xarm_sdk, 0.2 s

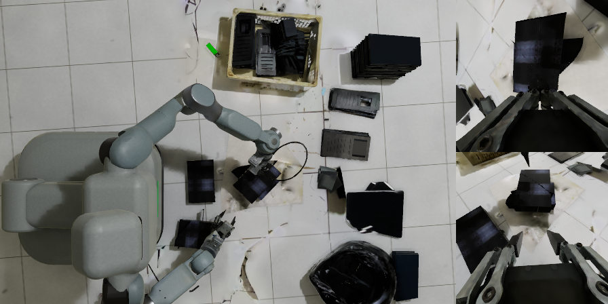R 353 -89 115, 41 53 -75, 79 -61 0, 52. L 500 113 116, 1 -45 -89, -73 60 -31, 0. Camera 299 240 2021, 3 -2 -100, 100 -1 3
right.set_servo_cartesian([353.2, -88.7, 114.9, 180.0, -41.8, 52.3])
right.set_gripper_position(436)
left.set_servo_cartesian([499.6, 112.6, 116.5, -160.6, -19.0, -136.0])
left.set_gripper_position(0)

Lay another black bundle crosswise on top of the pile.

right.set_servo_cartesian([337.5, -111.1, 114.4, 180.2, -41.2, 55.2])
right.set_gripper_position(423)
left.set_servo_cartesian([469.9, 86.6, 115.9, -162.0, -21.8, -135.1])
